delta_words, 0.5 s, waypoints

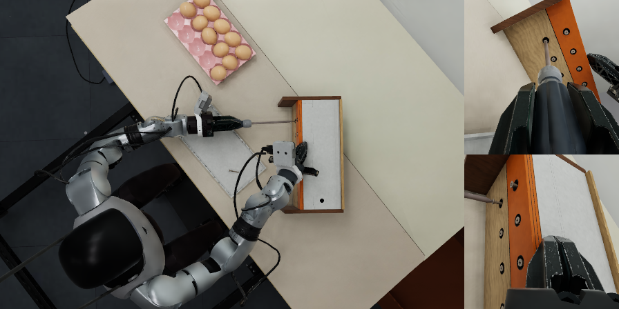R 183 1091 64, 46 50 73, 82 -56 -13, 0. L 11 1149 129, 100 5 6, 7 -91 -41, 26. Camera 1221, 0 100 4, 100 0 0

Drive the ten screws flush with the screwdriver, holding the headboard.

R left 4 down 14 near 3 tipnear 2 tipleft 2 L right 2 near 1 tipaway 31 cw 1 tipleft 1 close 26
